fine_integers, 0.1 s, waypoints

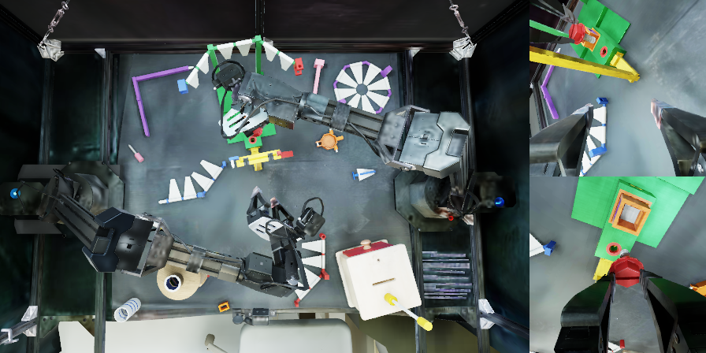R 169 10 109, -6 -2 -100, 55 -83 -1, 23. L -1 -13 110, 81 13 -57, -37 -63 -68, 58. Camera -20 6 857, 9 -2 -100, -1 -100 2
16853,1003,10948,30008,9084,-1027,2293,-141,-1263,11036,-22131,9554,-10695,5799

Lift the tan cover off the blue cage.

16220,1531,10616,29620,10026,-943,0,650,-1402,10795,-21788,8935,-11357,5904
